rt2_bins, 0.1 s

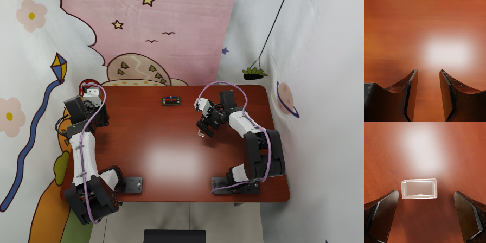R 276 -131 56, 28 63 -72, 92 -40 2, 85. L 267 320 149, 76 0 -65, 0 -100 1, 33. Camera -179 -43 970, 46 2 -89, 1 -100 -2

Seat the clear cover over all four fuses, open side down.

0 128 129 127 127 129 129 5 128 128 128 128 128 128 160
